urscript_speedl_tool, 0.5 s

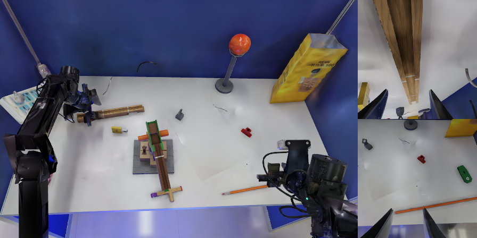R 321 607 254, -4 72 70, 100 0 6, 37. L -244 799 540, 37 89 26, -24 -18 95, 50. Camera 853, 7 84 54, 100 -8 0

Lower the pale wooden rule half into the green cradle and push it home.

speedl(in_tool([0.000, 0.000, 0.000, 0.00, 0.00, 0.00]), a=5) # right
rq_move(147) # right
speedl(in_tool([-0.001, 0.000, 0.000, 0.00, 0.00, 0.00]), a=5) # left
rq_move(107) # left
